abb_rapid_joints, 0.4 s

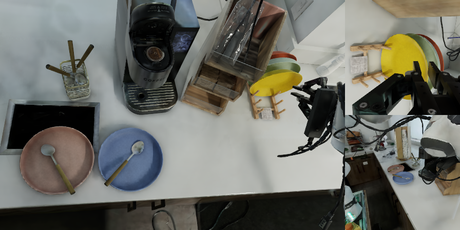R joints -27 15 -14 -102 57 137 10, 628 -405 258, 69 9 -71, 72 2 70, 19. Camera 300 201 864, 36 -27 -89, -10 -96 25
MoveAbsJ [-27.1,15.5,-14.0,-101.6,56.7,136.6,9.9], vmax, fine, tool0;
g_MoveTo 18.8;

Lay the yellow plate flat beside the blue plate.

MoveAbsJ [-27.7,29.6,-12.2,-87.5,65.5,145.2,6.0], vmax, fine, tool0;
g_MoveTo 19.0;
